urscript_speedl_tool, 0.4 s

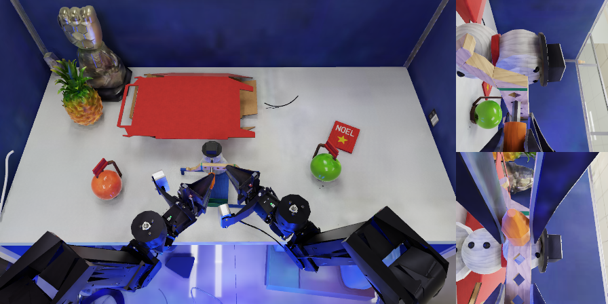R 10 697 375, -69 1 73, -2 -100 -1, 18. L -39 697 351, 60 -1 80, -1 -100 -1, 15. Camera 846, 0 85 52, 100 0 0

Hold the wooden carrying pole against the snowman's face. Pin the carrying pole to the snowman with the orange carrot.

speedl(in_tool([0.002, 0.002, -0.001, 0.00, 0.00, 0.00]), a=5) # right
rq_move(255) # right
speedl(in_tool([-0.001, -0.001, -0.002, 0.00, 0.00, 0.00]), a=5) # left
rq_move(255) # left
